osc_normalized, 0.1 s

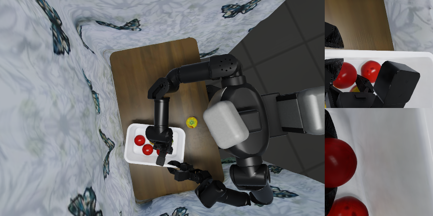R 364 144 33, 17 33 -93, 89 -46 0, 70. L 334 216 168, 64 -19 -74, -29 -96 0, 15. Camera 321 -65 1444, -1 -5 -100, -98 18 0

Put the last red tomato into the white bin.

[0.003, 0.001, -0.014, 0.000, 0.000, 0.000, -0.43, 0.000, 0.000, 0.000, 0.000, 0.000, 0.000, 0.81]
